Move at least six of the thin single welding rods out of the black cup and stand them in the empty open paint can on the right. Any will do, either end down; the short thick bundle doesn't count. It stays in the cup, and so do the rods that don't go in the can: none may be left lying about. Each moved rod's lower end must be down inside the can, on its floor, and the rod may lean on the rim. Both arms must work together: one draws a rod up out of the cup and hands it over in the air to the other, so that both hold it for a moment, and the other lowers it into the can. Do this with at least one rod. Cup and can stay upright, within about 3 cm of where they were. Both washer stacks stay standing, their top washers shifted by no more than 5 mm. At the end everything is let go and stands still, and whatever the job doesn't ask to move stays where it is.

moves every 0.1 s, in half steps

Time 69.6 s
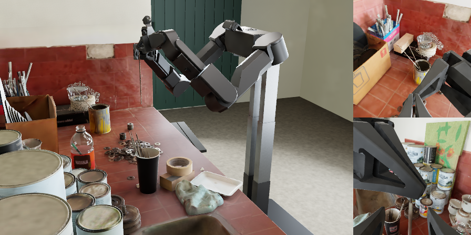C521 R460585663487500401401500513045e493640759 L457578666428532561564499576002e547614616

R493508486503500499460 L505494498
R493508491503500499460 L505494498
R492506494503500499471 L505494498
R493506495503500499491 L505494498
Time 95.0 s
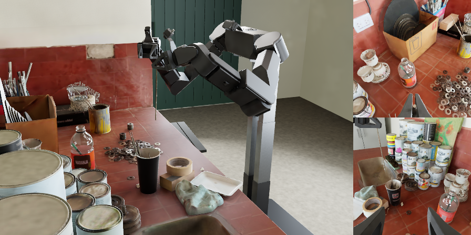C521 R463592685487517402401499513046e493641779 L477584604414537537543509590002e580610598

R497512471496500498500 L476504579501510498498
R501510468494500500500 L472504592502514501498
R500512470494498500500 L474504589502514501498
R502514470 L476504583503512499498
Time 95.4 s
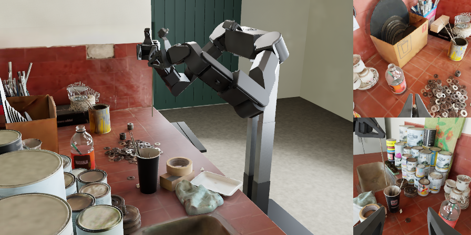C521 R462592680487512402401498513046e494642776 L473585618417537542547507588002e574613600

R497518471497500497500 L477504581501512498498
R500516470494500498500 L475502585500514500498
R500518470494498498500 L476502583502512501498
R500520470496498498500 L476500583502512501498
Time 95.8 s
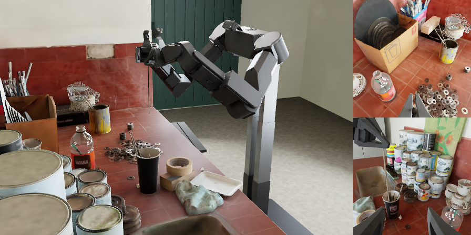C521 R461594675486508401401498513046e495643772 L468587631420538547552505585002e568615604

R497522471496500498500 L478500584502514501498
R502518470494498498500 L476500583503512499498
R502520470 L476498583503512499498
R500522470497500497500 L480494585502512501498
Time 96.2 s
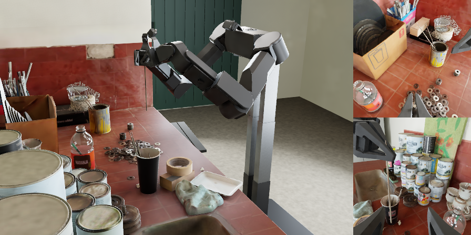C521 R460595670486504401401498514046e495643769 L463589645424539552557502582002e561617608

R500518470494500498500 L479496582502512501498e460496522
R503518471496498498500 L482494579501512503498e463494521
R502518479 L488490554499508502498
R502514486 L491480548500508504498
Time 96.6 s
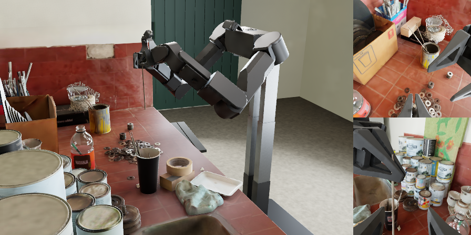C521 R460597666486502401401499514046e496644766 L460592656427540556561500579002e556618612

R501510487498500499500 L490482546501508503498
R504506486 L488486549501508503498
R505508487 L488486543501506503498
R505508489 L492484529
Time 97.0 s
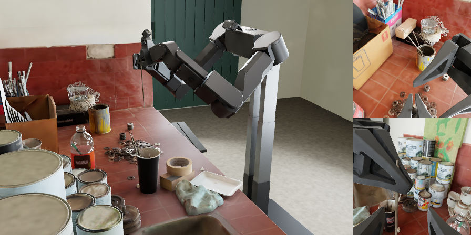C521 R459597664486501401401499514046e496644765 L458592662429540558563499578002e553618614

R504506491 L494482524
R503506488 L494482526
R503504488 L494482530
R505504489 L494482530500504504498
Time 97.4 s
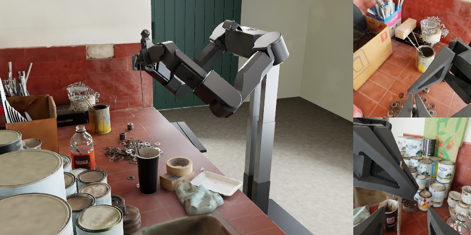C521 R459598663486501401401499514046e496644765 L457592663429540558563498578002e551618615

R504500486 L497482523500504504498
R503500482 L499482517
R504498484500498500460 L500482515
R504498491500498500460 L500482515
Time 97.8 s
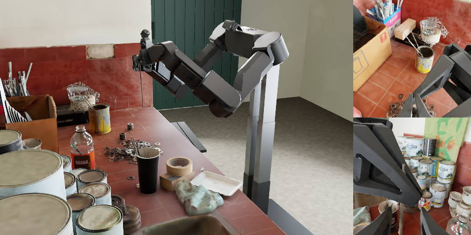C521 R459598661487501401401499513020e496644763 L457592665429540558563498578002e551618616

R503498497500498500470 L500482515
R503500497500500500491 L501484513
L502488512
L502490512
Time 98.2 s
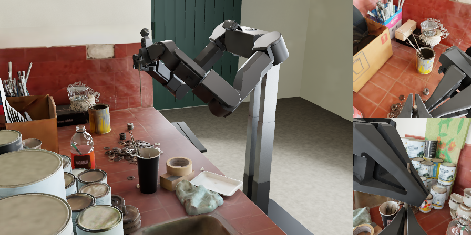C521 R460597661487500401401498513003e496643763 L456591665429539558563499578002e550618616

L502492512
L502492512
L502492510
L502492512
L502494510
L502494510
L502494510
L502494510
L502494510
L502494510
L502494510
L502494512
L502494510
L502494510
L502494510499504502522
L502494510499504502522
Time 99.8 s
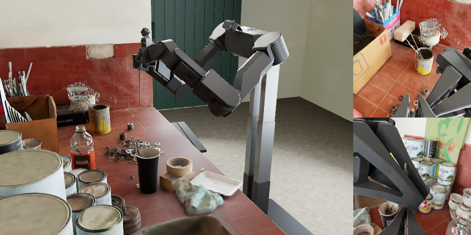C521 R459597661487500401401498513002e496643763 L457590666429539559564500577015e550618616

L500496506500500500515
L498508488
L498508488
L498508488
L498508490
R481506520501506498499 L518510473
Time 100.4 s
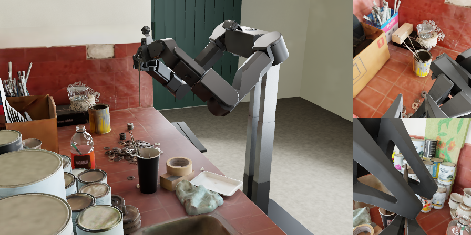C521 R460598661487500401401499513002e496644763 L457589668430538560565500576023e549617617

R460512544501512498499 L539510453
R447514558501516498499 L549510440500494500500
R435512573500520500499 L545518439501488498500
R440504570499518502499 L539526447501486498500
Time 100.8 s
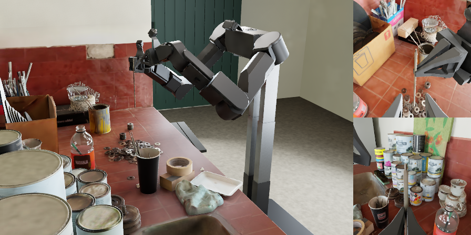C521 R452602668479502402402501521002e497645768 L464591658427539557562501579023e558619611

R444504567500518500499 L535528447501482498500
R443504569500520500499 L532534444501480498500
R445506570499518502499 L532532444500480500500
R447506569501518503499 L531534441501480498500
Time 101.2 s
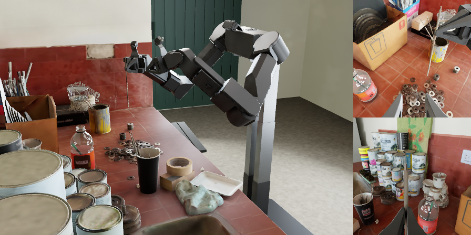C521 R442605680467503406406501533002e497646775 L471598647421540546550500587023e570624607

R443506569502518501499 L532532444501482498500
R445504570500518500499 L529534441499480497500
R440510570500518500499 L531534441499480497500
R440512570501518498499 L530532443501480498500
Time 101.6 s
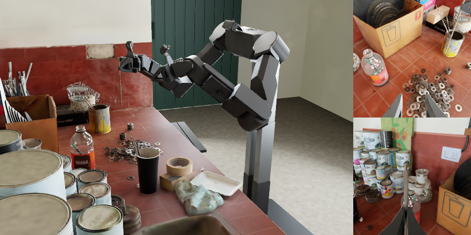C521 R432607690458504409409501542002e498646781 L476605636416542534538499593023e581628605

R440514570503520499499 L531534441501480498500
R442510571502520501499 L530534443501480498500
R444510572501518498499 L531534441499478497500
R441510573501518498499 L532534444499480497500
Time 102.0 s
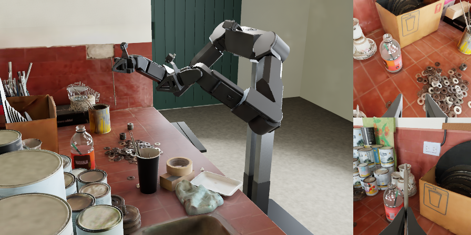C521 R423610700448505415414502552002e498645786 L481612625412543522524499597023e591630605

R441510573501520498499 L532532444501482498500
R442510571503520499499 L532534440499480497500
R445510570502518501499 L532534440499478497500
R441508573500518500499 L533534442501480498500
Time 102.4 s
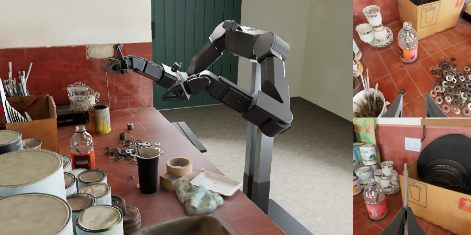C521 R414612709440506420420502560002e498644790 L486618615411544511512499599023e599631605

R440506575501520498499 L532534444499480497500
R440504575503520499499 L532534440500478496500
R444498572499518502499 L533532442501480498500
R445494570499518502499 L529532445499482497500
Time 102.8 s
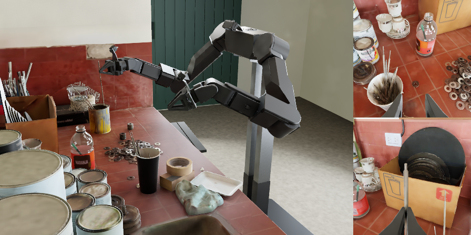C521 R403617722431509428428502569002e497643794 L492625604411545498498500600023e607633605

R452492562500516500499 L527530451500484496500e528510510
R461488553499512502499 L522522457501486498500e520510508
R473484539500508504499 L513516469503490499500
R476486537501508503499 L511520474502490496500
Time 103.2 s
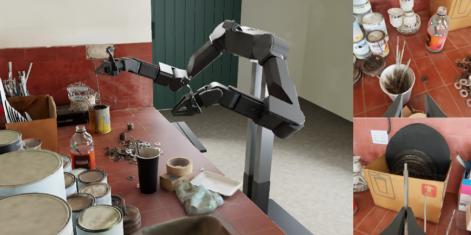C521 R398619727427510432432502574002e496641796 L496628599411546492491501600023e611634606

R476484536499508502499 L510518472501490498500
R476482536498508504499 L513520475503492499500
R478480536498508504499 L512520472503492497500
R479480535499508502499 L511516474502492496500
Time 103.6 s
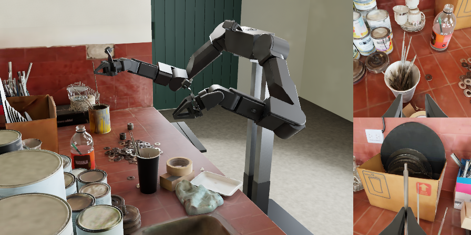C521 R395620730425510434434503575002e496640796 L497630596412546489488500599023e613634607

R480480533498508504499 L511514474501492498500
R480478533498506504499 L511514474501492498500
R482482534499506502499 L512514472501490498500
R483478530498506504499 L510510476501492498500
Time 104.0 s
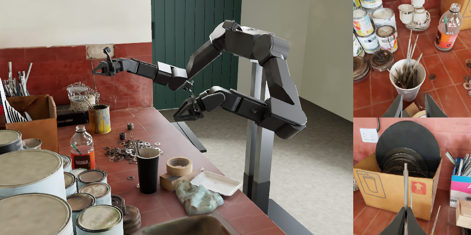C521 R394621732424511436436503577002e496640797 L497631594412546486485501599023e613634607

R489476521498504504499 L509510484
R492478520 L506508485
R492476518 L506508485
R492478518 L506506485
R492476518 L506506485
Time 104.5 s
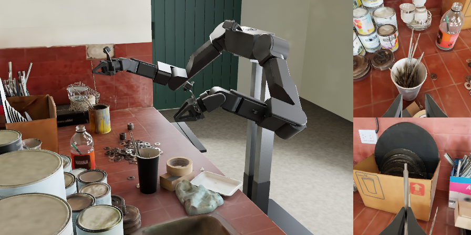C521 R393620733423510437436503577002e495639797 L498631594412546486484501599023e614635607

R493480517 L505506489
R496488509 L503504493
R499496502 L502502496
hold
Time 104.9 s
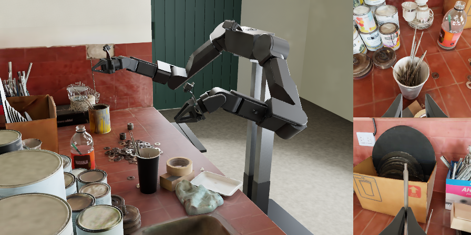C521 R392618735422509437437502578002e495639797 L498632592413547485483500599023e613634607

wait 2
R500524500 L473504493498510499493
R498548499 L446508488498518499493
R498576499505500493499 L429506477501518498500
R502594496506500490499 L427502478501518498500
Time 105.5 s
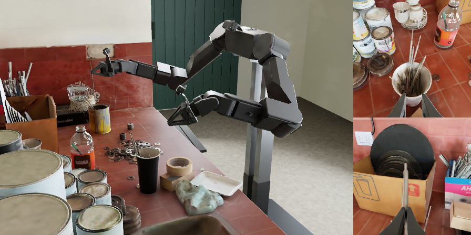C521 R391623736422507438438502579002e496640798 L490634589413548494495504600016e607631605

R503590493504498491499 L425512482502518496500
R504588486505498489499 L423516487503520497500
R503588488507498488499 L424514485503520499500
R506586485507498488499 L425512482501518498500
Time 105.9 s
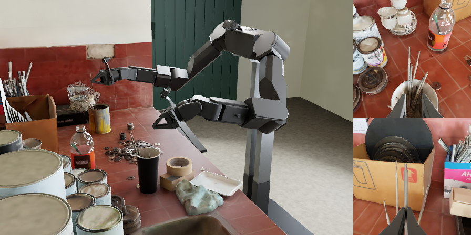C521 R390636737422512439439503579002e497641798 L477636586413549507511505599016e593626602

R507564483504498491499 L451510488502508496500
R508558482503496493499 L455512494503506497500
R508558482503496493499 L452510506500512500500
R507562483504498491499 L446510504503510499500
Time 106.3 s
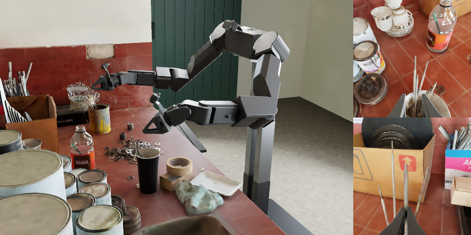C521 R389644738422515440439504579002e497641798 L469639584415550513518505598016e582622602

R508544482503496493499 L465498507502506501500
R510540480503496493499 L472502504
R508538482502498494499 L472506510
R508536480 L468502515
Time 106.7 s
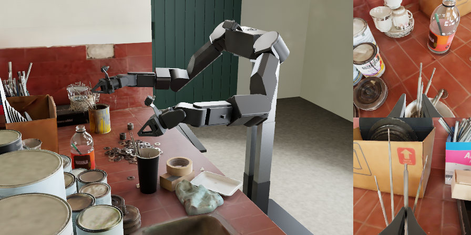C521 R389648738422517440440505579002e497641798 L465642583415551514518504598016e577620603

R509538478504496495499 L468498519
R510534480504496495499 L472496514
R508532482502496494499 L475496513
R508530482 L474496515
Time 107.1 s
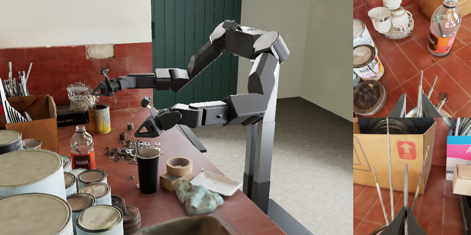C521 R389651738422519440439505579002e497641797 L462643584415551514518504598016e574620603

R508532482 L473498517
R508522480 L478494517
R509516478 L483490515
R509512478 L488488512
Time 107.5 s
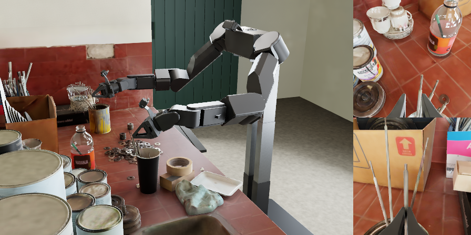C521 R389653738423520440440506580002e497641797 L461644584415551514518504598016e572619604

R508512480 L488488512
R508512480 L488488512
R507510483 L488488514
R503506493 L488490512
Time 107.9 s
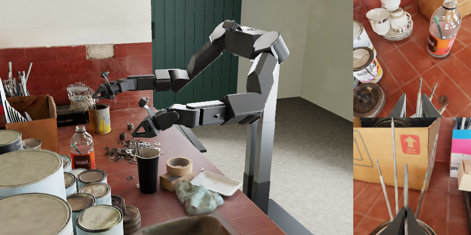C521 R390655736424520439438506579002e497642796 L460643585415550514519504598016e572619604

L492494510
L497496503
hold
hold
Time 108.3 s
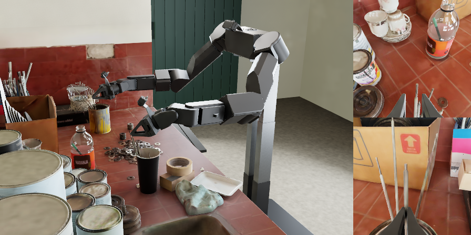C521 R390655736424520439438506579002e497642796 L459642586415550515519504598016e571619604

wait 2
L488506504
L476514505
L472520510
L475522509
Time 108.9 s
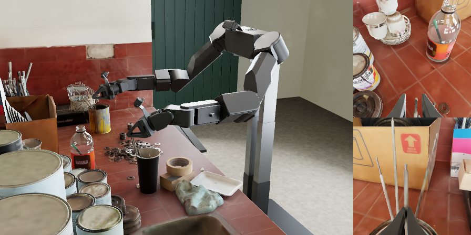C521 R390655735424520439438506578002e497642796 L455645587414549515520504598016e567618605

R500498500500500500521 L487514501501500498484
R500498500500500500521 L497506497501500498484
R500498500500500500515 L502502494
L503502497
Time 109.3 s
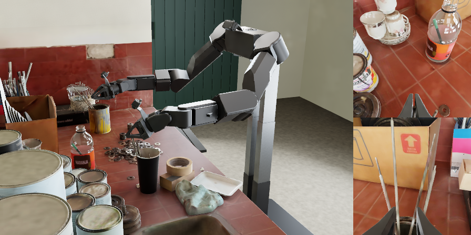C521 R390655735424520439438506578022e497642796 L453646587415550516520504598002e565617606

L503502497
hold
L503502497
R520480515 L498492499499500502499
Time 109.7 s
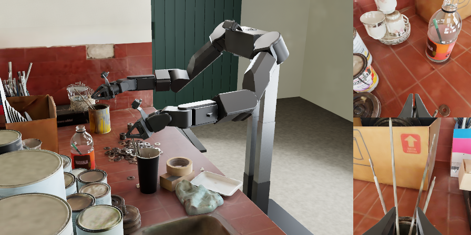C521 R390655735424522438438506578022e498642797 L453646587415550515520504598002e565617606

R537462531 L495480502498500506499
R539448536 L493474501499500508499
R541426537497498507524 L486444507500500506499
R553410524496494509524 L482414507
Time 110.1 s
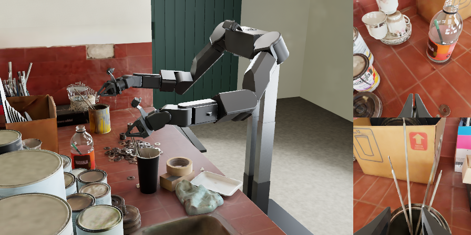C521 R400649738427523436436507576039e504646801 L453642587415551514519504598002e565616606

R558404490495486513513 L475374513500502511499
R558414466493480512500 L473364517502502512499
R554416455493478512500 L476374520502502510499
R555422452494478510500 L475380522502502510499
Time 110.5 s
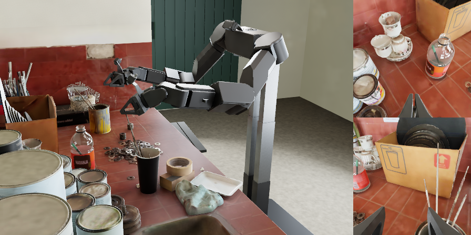C521 R411635731436518426425506566046e506648804 L449620588413548514518504598002e562610605

R556426450494478508500 L481378520502504512499
R557424448494478508500 L487374516503504514499
R560424439494476510500 L496374509504502517499
R561420432493474512500 L501376507506502518499
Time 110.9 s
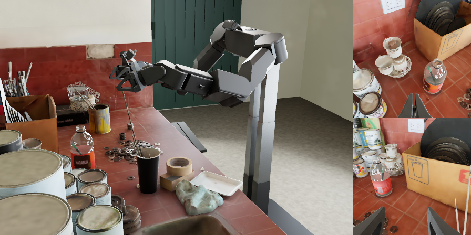C521 R422624721447514416416506554046e505648802 L447598590410541517519502598002e559603605

R560420434494476510500 L504378506506502518499
R560422439494476508500 L503376503505500519499
R540446461494484508500 L501420507501502513499e488484504
R515470485497496507500 L500466511500502506499
